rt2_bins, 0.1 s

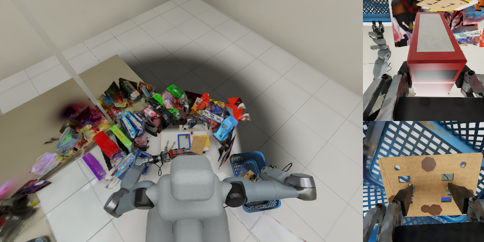R 129 -566 111, -1 1 -100, 76 65 0, 62. L 348 74 272, 27 -96 -9, 96 27 0, 50. Camera -85 35 1647, 47 -1 -88, -3 -100 -1

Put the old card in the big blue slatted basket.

0 126 130 116 129 128 128 111 128 128 128 128 128 128 233
